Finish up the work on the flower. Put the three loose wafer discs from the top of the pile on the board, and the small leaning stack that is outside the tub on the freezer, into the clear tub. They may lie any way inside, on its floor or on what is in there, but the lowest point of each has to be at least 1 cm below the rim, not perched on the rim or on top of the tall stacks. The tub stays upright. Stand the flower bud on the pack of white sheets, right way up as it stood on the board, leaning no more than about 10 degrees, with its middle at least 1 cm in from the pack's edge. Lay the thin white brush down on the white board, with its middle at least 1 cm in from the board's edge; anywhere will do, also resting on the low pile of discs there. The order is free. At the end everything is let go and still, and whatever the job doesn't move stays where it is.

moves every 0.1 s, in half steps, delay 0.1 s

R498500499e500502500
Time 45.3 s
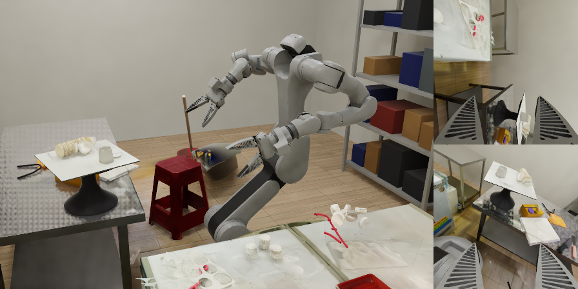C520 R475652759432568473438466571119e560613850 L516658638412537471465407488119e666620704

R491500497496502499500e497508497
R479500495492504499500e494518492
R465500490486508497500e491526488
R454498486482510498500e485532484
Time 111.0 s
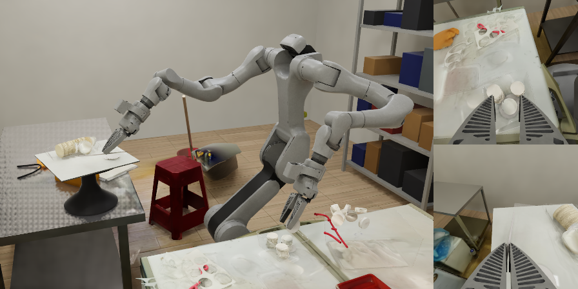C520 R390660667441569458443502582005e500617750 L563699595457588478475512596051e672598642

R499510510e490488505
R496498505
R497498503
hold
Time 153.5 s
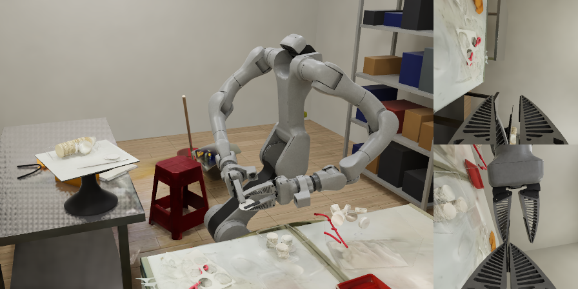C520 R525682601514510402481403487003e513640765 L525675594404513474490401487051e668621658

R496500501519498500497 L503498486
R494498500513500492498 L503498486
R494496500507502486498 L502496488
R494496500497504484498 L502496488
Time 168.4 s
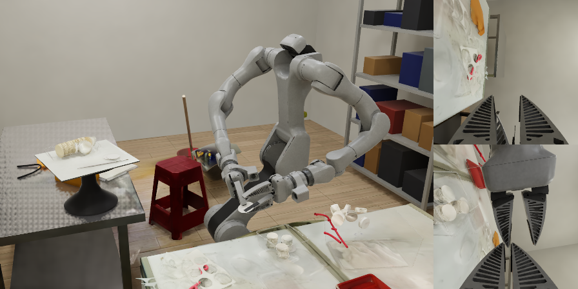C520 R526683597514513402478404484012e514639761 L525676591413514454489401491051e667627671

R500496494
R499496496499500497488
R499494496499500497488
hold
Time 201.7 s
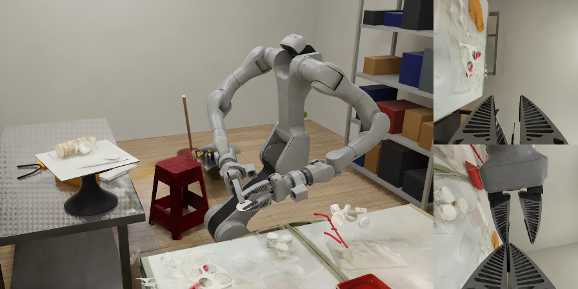C520 R524682601515512402476404485002e512638764 L524675593412514455489401491051e667627671

R499504504 L507504487
R499504504 L507504487
R499506504 L508504488
R499506504 L508504488
R499506504 L507504487
R499506504 L507504487
R499504504 L508504488
R499506504 L508504488
R497506503 L507504487
R499506504 L507504486
R499506504 L509504486
R499506504 L508504488
R499506504 L507504487
R499506504 L507504487
R499506504 L508504488
R497506503 L508504488
R499506504 L507504487
R499506504 L507504487
R499506504 L508504488
R497506503 L508504488
R497506503 L507504487
R499506504 L507504487
R499506504 L509504486
R496506505 L508504488
R496506505 L507504487
R499506504 L507504487
R499506504 L508504488
R497506503 L508504488
R496506505 L507504487
R498506506 L507504487
R499506504 L508504488
R497506503 L509504486
R497504503 L507504486
R499506504 L507504486
R499506504 L509504486
R497506503 L509504486
R497506503 L507504486
R499506504 L507504486
R499506504 L509504486
R497506503 L509504486
R497506503 L507504486
R497506503 L507504486
R498506506 L509504486
R498506506 L509504486
R497506503 L507504486
R497506503 L507504486
R497506503 L509504486
R497506503 L509504486
R497506503 L507504486
R497506503 L507504486
R497506503 L509504486
R497506503 L509504486
R497506503 L507504486
R497506503 L507504486
R497506503 L509504486
R497506503 L509504486
R497506503 L507504486
R497506503 L507504486
R497506503 L509504486
R497506503 L509504486
R497506503 L507504486
R497506503 L507504486
R497506503 L509504486
R497506503 L509504486
R497506503 L507504486
R497506503 L507504486
R498506506 L509504486
R498504506 L509504486
R496504505 L507504486
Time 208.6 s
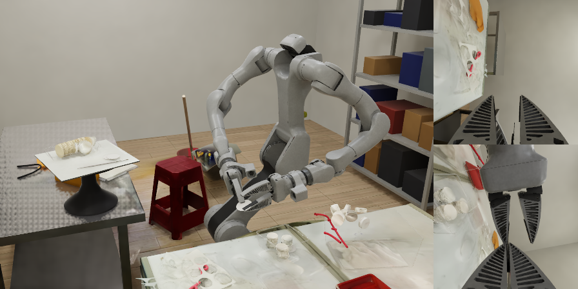C520 R524681601515512402476404485002e512638765 L524675593412514455489401491051e667627671

R497506503 L509504486
R499506504 L509504486
R499506504 L509504486
R499506504 L509504486
R499504504 L509504486
R497506503 L509504486
R499506504 L509504486
R499506504 L509504486
R499506504 L509504486
R499506504 L509504486
R499506504 L509504486
R499506504 L509504486
R499506504 L509504486
R499506504 L509504486
R497506503 L509504486
R499506504 L509504486
R498506506 L509504486
R498506506 L509504486
R497506503 L509504486
R497506503 L509504486
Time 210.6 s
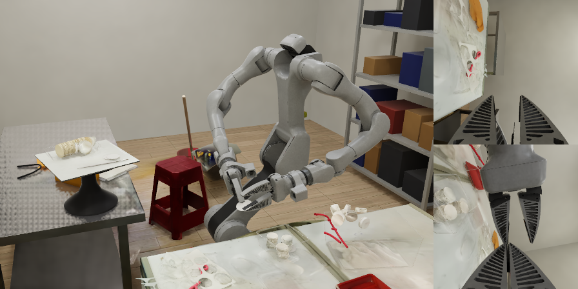C520 R524681602515512402476404485002e511638765 L524675592412514455489401491051e667627671

R497506503 L509504486
R497506503 L509504486
R497506503 L509504486
R497506503 L509504486
R497506503 L509504486
R497506503 L509504486
R497506503 L509504486
R497506503 L509504486
R497506503 L509504486
R497506503 L509504486
R497506503 L507504486
R496506505 L507504486
R496506505 L509504486
R496506505 L509504486
R497506503 L507504487
R497506503 L507504487
R497506503 L509504486
R497506503 L508504488
R497506503 L507504487
R497506503 L507504487
R497506503 L507504487
R496506505 L507504487
R496506505 L507504487
R497506503 L507504487
R497506503 L507504487
R497506503 L507504487
R497506503 L507504487
R497506503 L507504487
R496506505 L507504487
R496506505 L507504487
R497506503 L507504487
R497506503 L507504487
R497506503 L507504487
R497506503 L507504487
R496506505 L507504487
R496506505 L507504487
R497506503 L507504487
R497506503 L507504487
R497506503 L507504487
R497506503 L507504487
R497506503 L507504487
R497506503 L507504487
R497506503 L507504487
R497506503 L507504487
R497506503 L507504487
R497506503 L507504487
R497506503 L507504487
R497506503 L507504487
R497504503 L507504487
R498506499 L507504487
R501506496 L507504487
R502506494 L507504487
R502506494 L505504491
R501506498502500501514 L505504493
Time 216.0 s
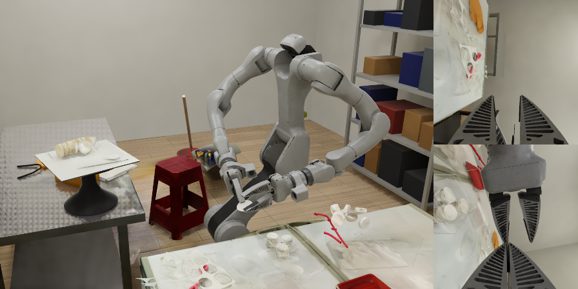C520 R524682601515512402476404485002e511638765 L525675591412514454489401491051e667627671

R500504500502500501508 L504504495
R497504501502500501505
L495498507
L495498507
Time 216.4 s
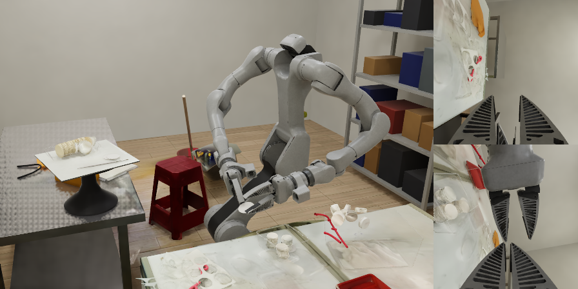C520 R524682601515513402477404484010e511638764 L526676590413515453488401491051e667627671

R504502499 L495498507
R505502498 L496498505
R504502495 L497498503
R502502494 L497498503
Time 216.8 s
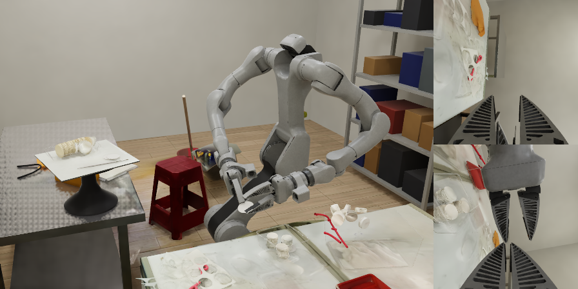C520 R524682601515513402477404484010e512638764 L526676590413515453488401491051e667627671

R500504494
R502502494
R504502495
R504502495
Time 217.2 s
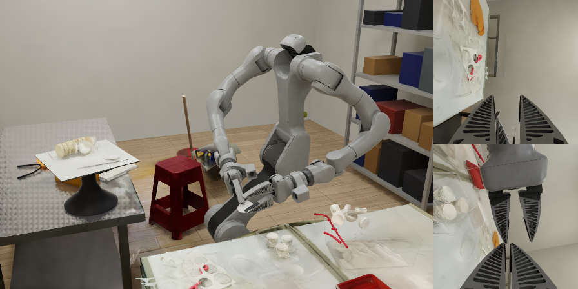C520 R524682599515513402477404484010e512638763 L525676591413515454488401491051e667627671

R502504494
R502504494
R504502495
R506502496
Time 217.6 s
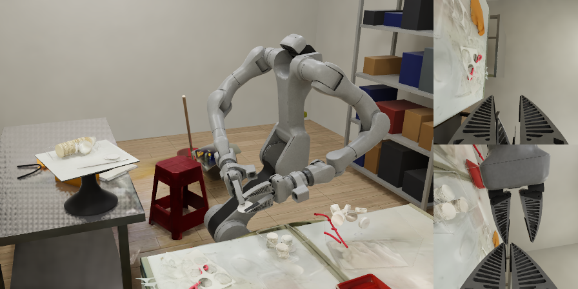C520 R524682598515513402477404484010e512638762 L525676591413515454488401491051e667627671

R506502496
R504502495
R503502497
R503500499498500499491
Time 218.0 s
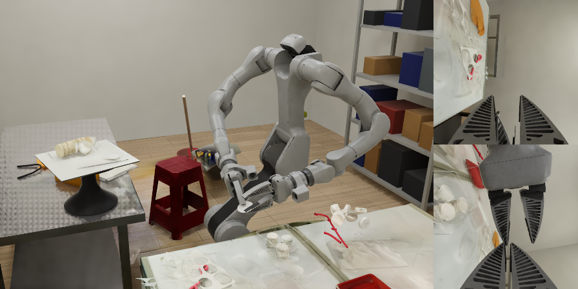C520 R525683598515513402477404483010e513638761 L525676591413515454488401491051e667627671

R503500499498500499491
hold
hold
hold
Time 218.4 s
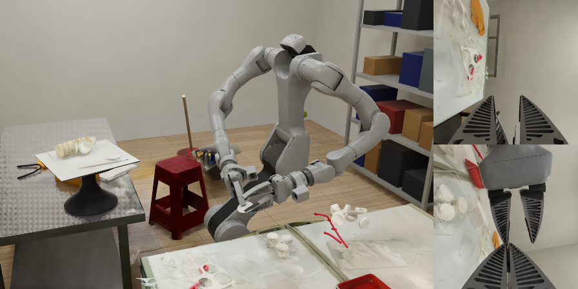C520 R525683598514513402477404484002e513638761 L525676591413515454488401491052e667627671

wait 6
R501500503
R501500504
R498500506
R499500504
R499500504
R498500506
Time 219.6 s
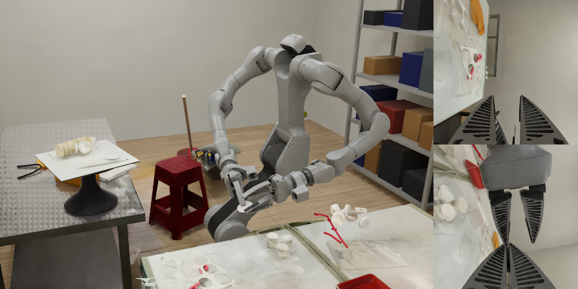C520 R525683598515512402477404484002e513638761 L525676591412515454488401491052e667627671

R496500505
R497500503 L502500494
L504500495
L504500495
L504500495
L504500495
L504500495
L501500496
L501500496
L503500497
L503500497
L501500496
L501500496
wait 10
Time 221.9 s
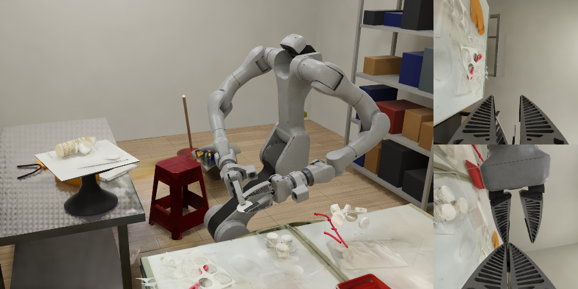C520 R525682599515513402477404484002e513638762 L525676591413515454489401490052e667627671

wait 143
R499500504
R496500505
R496502505
R497502503 L503502497
R496502505 L503502497
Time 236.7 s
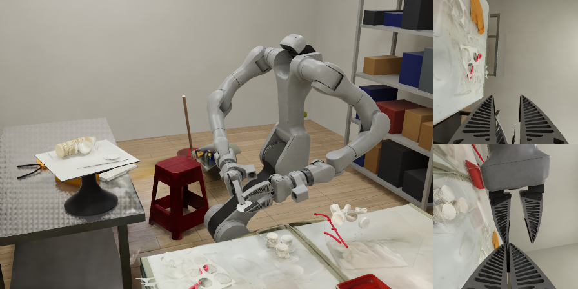C520 R524682599515512402477404484002e512638763 L525676591412514454489401490052e667627671

R496502505 L503502497
R495502507 L504502495
R496502505 L505502493
R497504503 L505502493
